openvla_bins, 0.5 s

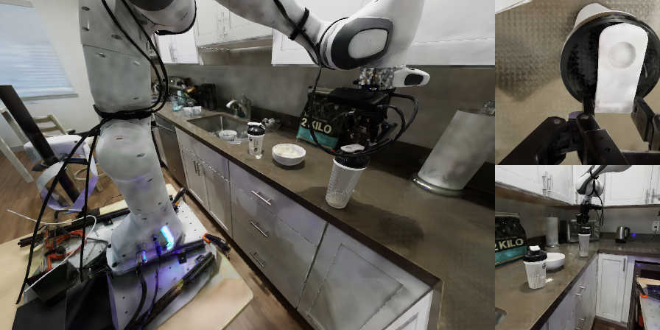R 351 -60 520, 16 81 56, -38 -48 79, 39. Camera 628, 1 -86 -51

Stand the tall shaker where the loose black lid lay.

127 97 112 129 128 128 1
